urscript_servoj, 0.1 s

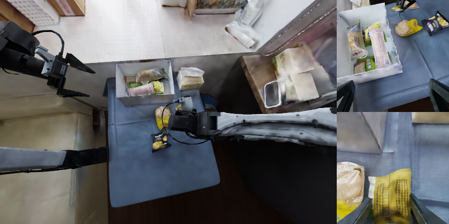R joints 75 94 53 -36 30 69, 161 -122 64, 53 6 -85, 6 -100 -3, 43. L joints -3 105 92 -88 50 108, 300 254 212, -16 -76 -63, -97 25 -6, 97. Camera 67 -6 569, 20 -9 -98, -16 -99 6
servoj([1.3119, 1.6417, 0.9211, -0.6304, 0.5212, 1.1995]) # right
rq_move(145) # right
servoj([-0.0600, 1.8337, 1.6133, -1.5298, 0.8725, 1.8777]) # left
rq_move(2) # left

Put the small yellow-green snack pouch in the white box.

servoj([1.3581, 1.5737, 0.9932, -0.7537, 0.5565, 1.2650]) # right
rq_move(150) # right
rq_move(0) # left
